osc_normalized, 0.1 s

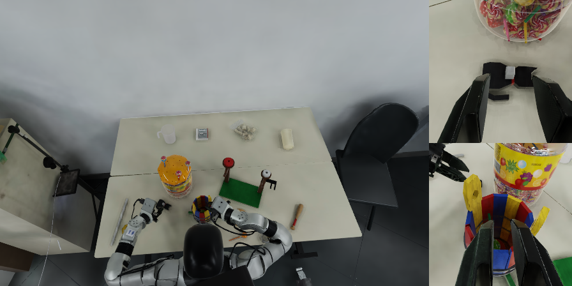R 251 -6 172, 51 76 -40, 84 -54 5, 13. L 303 229 54, 72 -41 -57, -49 -87 1, 36. Camera -106 -13 1159, 57 -3 -82, -5 -100 0

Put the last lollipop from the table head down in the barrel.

[-0.059, -0.070, -0.039, -0.082, 0.016, 0.040, 0.53, 0.045, -0.027, -0.027, -0.007, -0.015, -0.003, 0.14]
